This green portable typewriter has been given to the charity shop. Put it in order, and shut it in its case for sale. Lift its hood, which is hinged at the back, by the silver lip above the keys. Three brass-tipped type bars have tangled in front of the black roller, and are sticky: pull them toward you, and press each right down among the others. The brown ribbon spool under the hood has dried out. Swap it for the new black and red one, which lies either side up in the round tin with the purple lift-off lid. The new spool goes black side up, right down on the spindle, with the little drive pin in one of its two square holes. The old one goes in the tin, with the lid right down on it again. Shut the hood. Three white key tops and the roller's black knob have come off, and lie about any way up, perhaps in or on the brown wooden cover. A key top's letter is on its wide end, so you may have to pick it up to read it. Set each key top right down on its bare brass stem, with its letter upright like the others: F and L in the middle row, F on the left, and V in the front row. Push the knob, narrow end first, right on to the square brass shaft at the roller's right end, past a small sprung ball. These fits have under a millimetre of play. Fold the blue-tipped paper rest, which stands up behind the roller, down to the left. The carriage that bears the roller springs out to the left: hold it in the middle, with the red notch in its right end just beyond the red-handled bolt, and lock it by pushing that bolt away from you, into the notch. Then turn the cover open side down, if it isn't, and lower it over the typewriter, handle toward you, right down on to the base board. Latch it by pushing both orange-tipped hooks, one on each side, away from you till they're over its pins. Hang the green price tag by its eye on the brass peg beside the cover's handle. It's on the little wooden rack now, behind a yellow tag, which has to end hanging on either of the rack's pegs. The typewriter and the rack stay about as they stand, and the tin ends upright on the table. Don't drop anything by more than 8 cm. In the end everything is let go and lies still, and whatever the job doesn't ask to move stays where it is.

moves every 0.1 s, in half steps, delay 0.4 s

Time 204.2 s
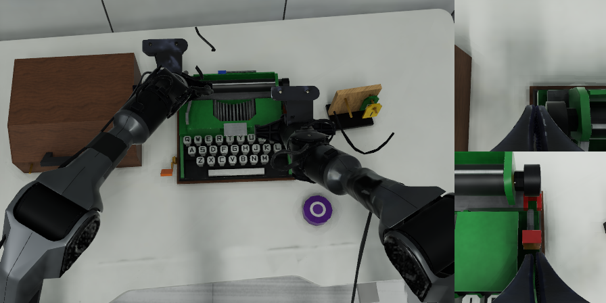C569 R530720359496577564600501505000 L475717374498586551600500504000

hold
R500500506
R499500512502500500500
R499500516
R499500516
R499498518502500502500
R499498518
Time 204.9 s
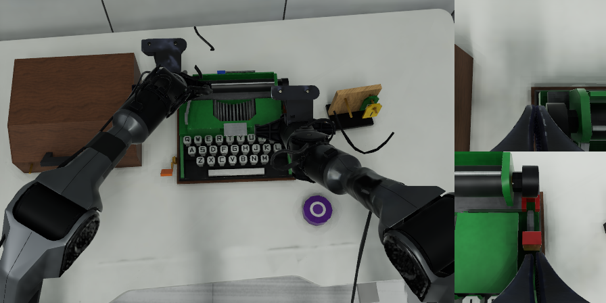C569 R530720359496577564600501505000 L475717374498586551600500504000

R499498512
R500498506
R500498504
R500498504
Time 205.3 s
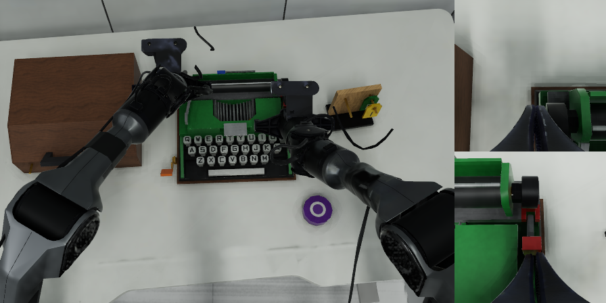C569 R530720362496576565600501505000 L475717374498586551600500504000

R500498504
R500498504
R500498504
R500498504
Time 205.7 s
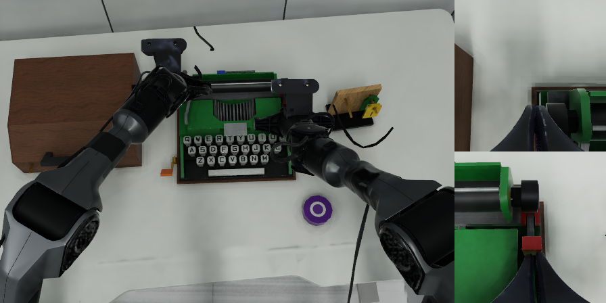C569 R530720363496576565600501505000 L475717374498586551600500504000

R500498504
R500498504
R500498504
R500498504
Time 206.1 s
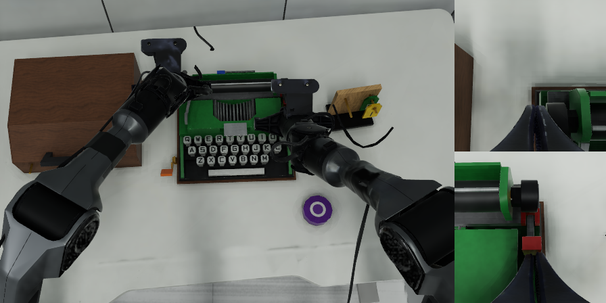C569 R530720363496576565600501505000 L475717374498586551600500504000

R500498504
R500498504
R501488486 L490492499
R500478470 L482484499
R514474473498498504500 L480462496
R526478476494498505500 L476444496
R541492495487498507500 L467448481500504506517
R551500514485500509500 L459458467499510510517
R538504529485498511500 L444472443501520518512
R519504540485496513500 L436484427502526522500
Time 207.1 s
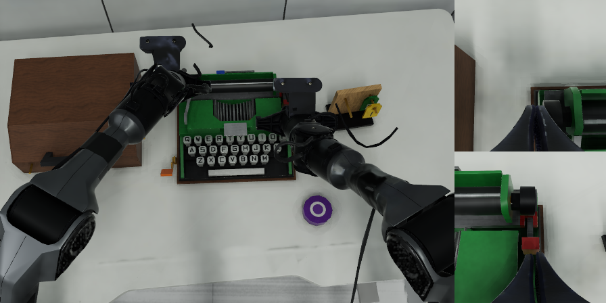C569 R531716362494576565600503505000 L475713373500585552600499502000

R490512545483496513500 L425486408506536529500
R472518548481496514500 L420482397510542531500
R469520534481496510500 L415476389511548533517
R472520520483496509500 L415474385511550535517
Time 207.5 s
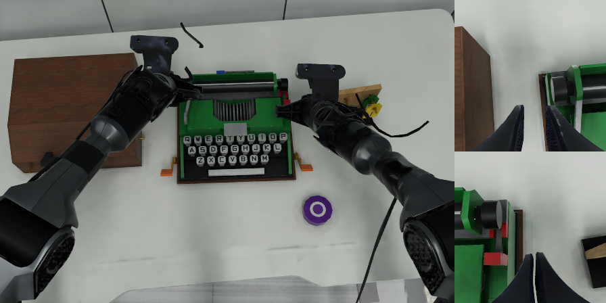C569 R538715366490580560600509504000 L471705366500586552600503494016

R481516507488498505500 L420480397511548535509
R486514499490498503500 L425486410511546533500
R489510491492498501500 L431500434511546533500
R491508487494498502500 L434512452513550535500
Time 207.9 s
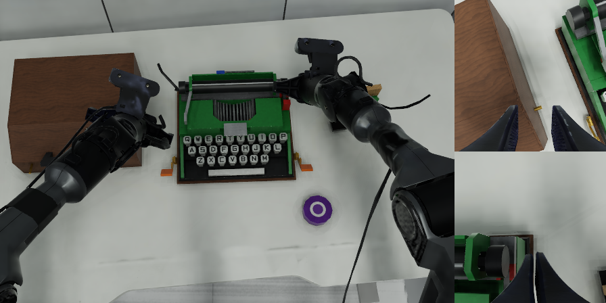C569 R535717376483582554598517505000 L459701346501583555593519470028

R493508485494500502500 L438524473515552535500
R493508485494500502500 L441532485517554536500
R495508486 L446536498519554536500
R495508484 L448538502519556536500
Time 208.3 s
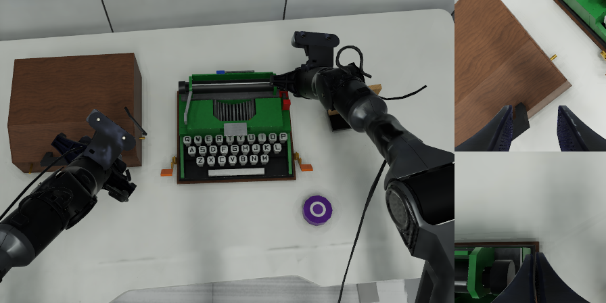C569 R534718379482584552598518505000 L449699331503580560577536448033

R495506486 L451536506519554534500
R497506488 L451534506519554532500
R497504492 L457530505518548528500
R498502494 L464530501516542525500
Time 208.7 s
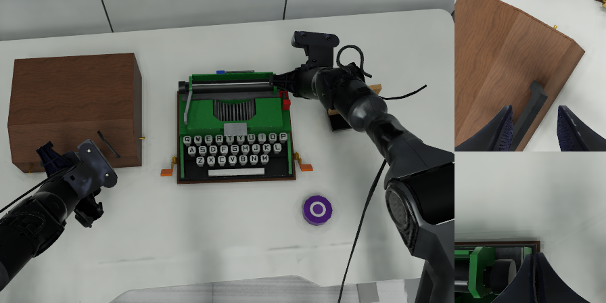C569 R534718378481584551598519505000 L439704327508575566550554432033

L472522500513530517500
L478518498509522513500
R498496500 L484516499503514508500
R498496500 L486518497500510506500
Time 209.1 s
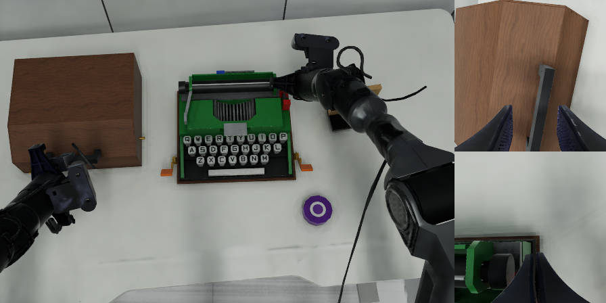C569 R534719377481585550598519504000 L432707328516568571519569430033

R498496502 L488518495
L490518495
L492518495
L492518495494496500500
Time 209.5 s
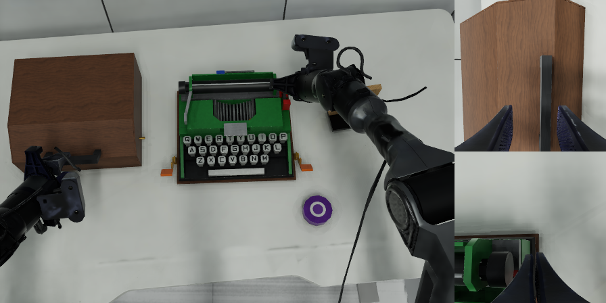C569 R534719377481585549598519504000 L430708329521564574505575434033

L490518495494496500500
L492514497
L494510500
L496504500
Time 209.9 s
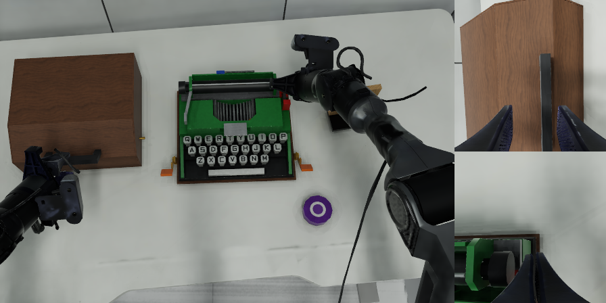C569 R534719377481585549598519504000 L429708329522564574502575434033

hold
hold
hold
hold
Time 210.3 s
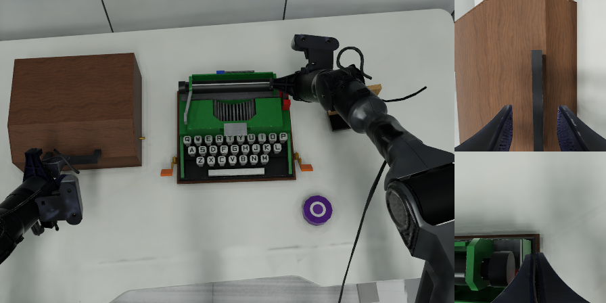C569 R534719377481585549598519504000 L429710328522566572503574432033

R494498500
R488498499
R486500499500500498500
R486500499
R490502499
R492504499
R496506500
R496506500
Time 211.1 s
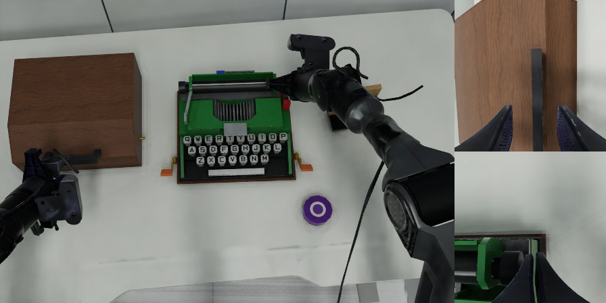C569 R531718377481585550598519505000 L429710328522566572503574432033

R496506502
R496508500
R496508500
R496508500
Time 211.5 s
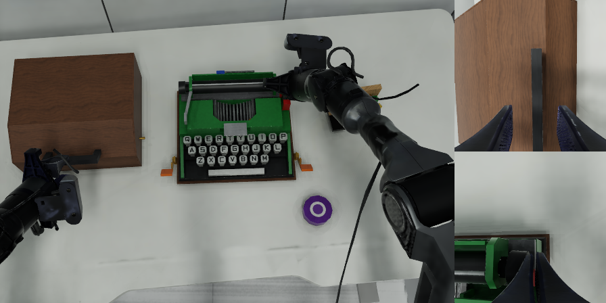C569 R531718377482585550598518505000 L428710328521566572503573432033

R496506500
R496504500
R496502500
R496502500
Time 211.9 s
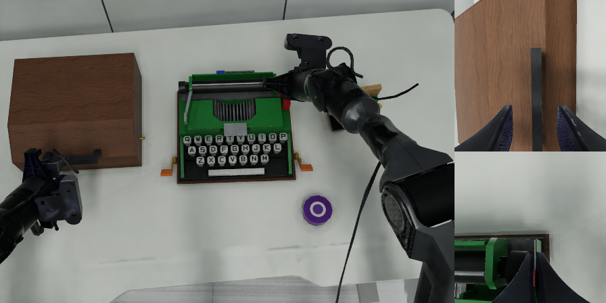C569 R531718377482585550598518505000 L428710328521566572503573432033

hold
hold
hold
R496500500
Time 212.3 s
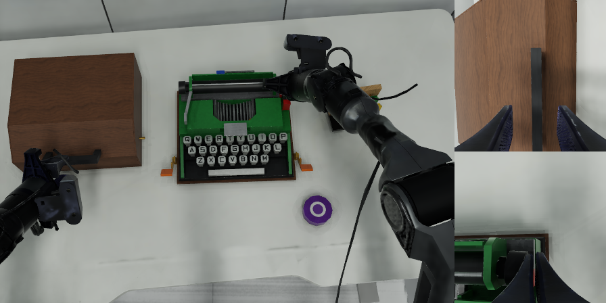C569 R531718377482585549598518504000 L428710328521566572503573432033

R494500500
R494500502
R494500502
R494500500
R496500500
R496500500
R496500500
R496500500
R496500500
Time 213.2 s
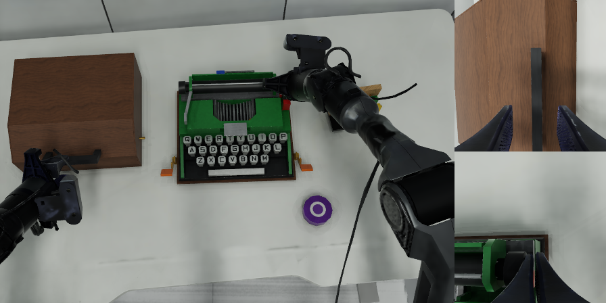C569 R531718377483585550598518504000 L428710328521566572503573432033

R496500500
R496500500
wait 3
R502498500
R508498501
R512498501
R518500501
R524500500
R526498502
R524500500
R524498500
R524498500
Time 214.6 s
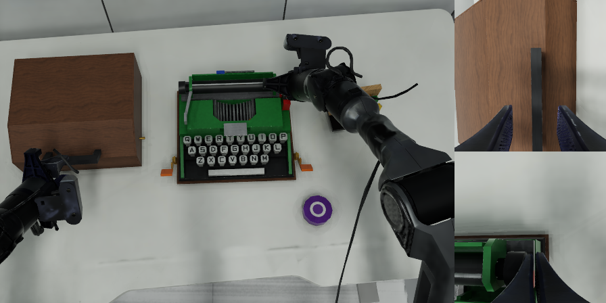C569 R531719377482585549598518505000 L428710328521566572503573432033

R524498500
R524498500
R524498500
R522498502
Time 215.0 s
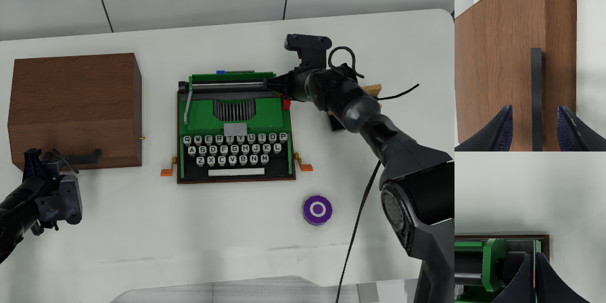C569 R531719377481585549598519506000 L428710328521566572503573432033

R518496503
R514496503
R508498501
hold
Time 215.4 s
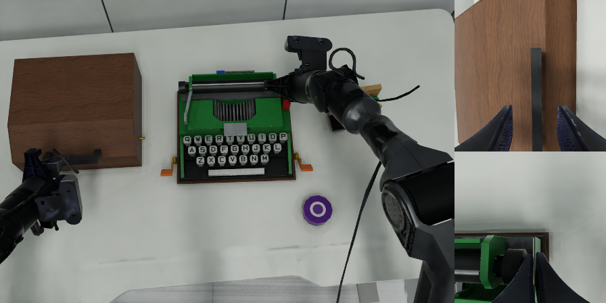C569 R531719376481585549598519506000 L428710328521566572503573432033

hold
hold
L503512512
L504522522500500498500
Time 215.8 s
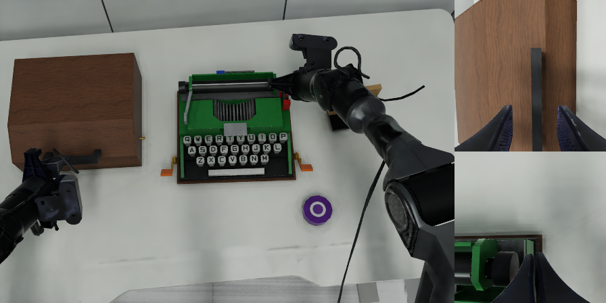C569 R533718377481585550598519505000 L428710328521566572503573432033

L504526528
L508514527
L510506527504504498500
L512506525504506498500
L512508525504506498500
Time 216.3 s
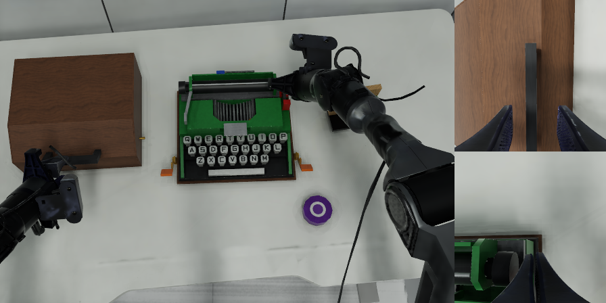C569 R533718377481585550598519505000 L428713329520567571505572431033

L510506525504504498500
L510506525504504498500
L510506525504504498500
L510502523506504498500
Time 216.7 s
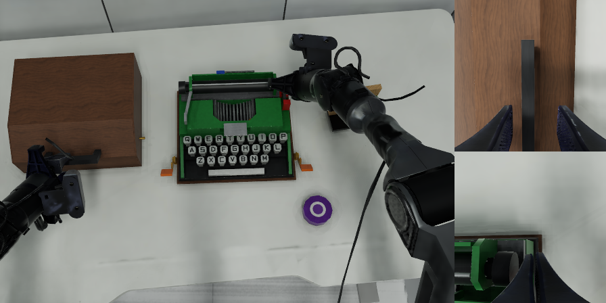C569 R533718377481585550598519505000 L427715331520567571505572431033

L511498517506504498500
L511496513504504500500
L511496511504504500467
L509496511504504500467
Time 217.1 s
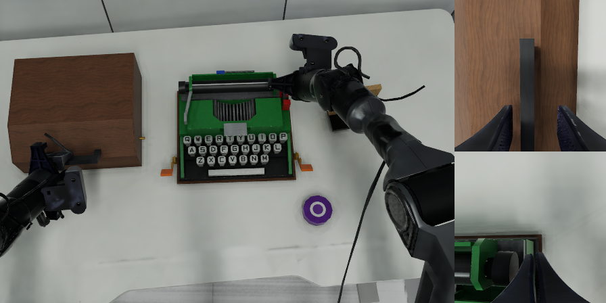C569 R533718377481585550598519505000 L427717333521567571505572430033

L507496511504504500481
L506504502500502500492
L506504502500502500491
L504502500500502500491
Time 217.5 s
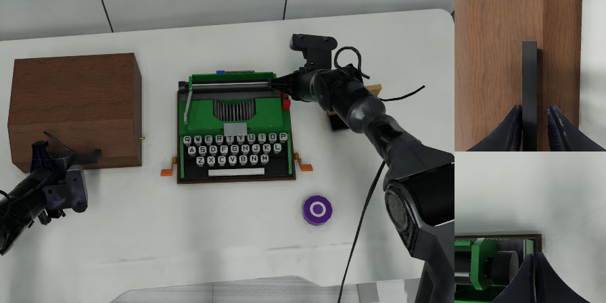C569 R533718377482585549598519505000 L428717335521566572505573431014

L504502500
L504502498
hold
hold
